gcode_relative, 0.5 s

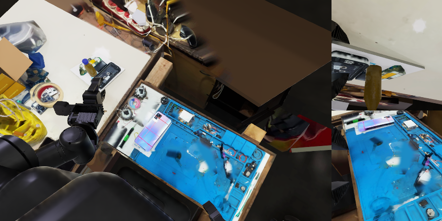R 151 -183 112, 26 59 -77, -32 -70 -64, 53. L 327 428 31, 71 42 -56, 49 29 83, 50. Camera 168 -3 856, 24 16 -96, 54 -84 0

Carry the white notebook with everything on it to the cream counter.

T1 G91 G1 X0.0 Y0.0 Z0.0 A0.0 B0.0 C0.0 S51.7
T2 G91 G1 X-12.1 Y-5.9 Z-6.5 A-7.6 B12.7 C-1.0 S50.1
